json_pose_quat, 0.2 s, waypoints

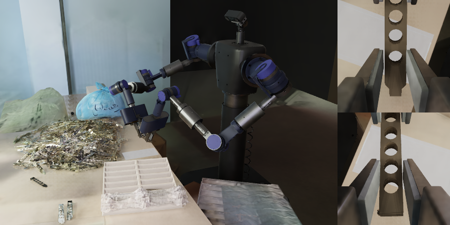R 516 -40 98, -18 52 -84, 94 33 0, 19. L 495 20 95, 14 -39 -91, -94 -34 1, 19. Camera 979 1676 879, -32 -88 -34, -94 34 0
{"right": {"position": [0.516, -0.040, 0.098], "rotation": [0.233, -0.555, -0.781, -0.168], "gripper": 0.019}, "left": {"position": [0.495, 0.020, 0.095], "rotation": [0.124, 0.800, -0.561, 0.173], "gripper": 0.019}}

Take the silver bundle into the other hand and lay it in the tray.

{"right": {"position": [0.517, -0.040, 0.099], "rotation": [0.231, -0.557, -0.780, -0.167], "gripper": 0.037}, "left": {"position": [0.494, 0.019, 0.095], "rotation": [0.125, 0.801, -0.559, 0.172], "gripper": 0.000}}
